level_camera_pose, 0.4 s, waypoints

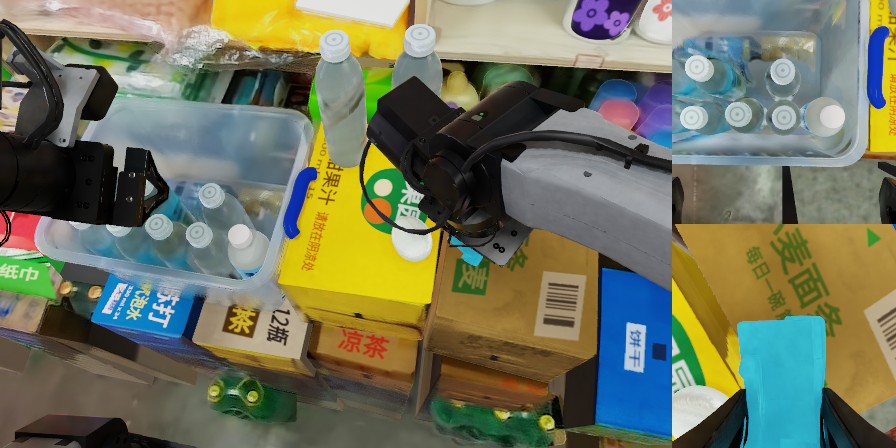R 120 493 248, 27 91 31, 74 1 -67, 37. L -262 381 250, 9 89 45, 98 -1 -19, 97. Camera 590, -9 89 46, 100 10 0
R530623312527591531574501433037 L434595313509589545598499481097

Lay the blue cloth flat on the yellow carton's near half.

R496627316512591538596499472032 L434595313509589545598499481098
